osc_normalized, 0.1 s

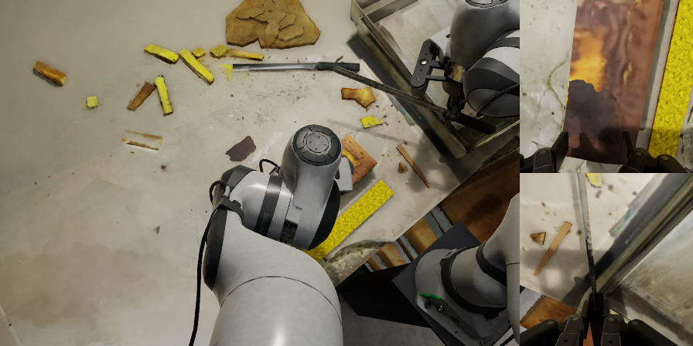R 280 -540 137, -25 -15 -96, 51 -86 0, 17. L 347 -126 89, 0 1 -100, -98 -20 0, 63. Camera 233 58 943, 24 -19 -95, -61 -79 0

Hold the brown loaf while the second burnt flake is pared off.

[0.000, 0.000, 0.000, 0.000, 0.000, 0.000, 1.00, -0.002, 0.000, -0.041, 0.000, 0.000, 0.000, -0.38]
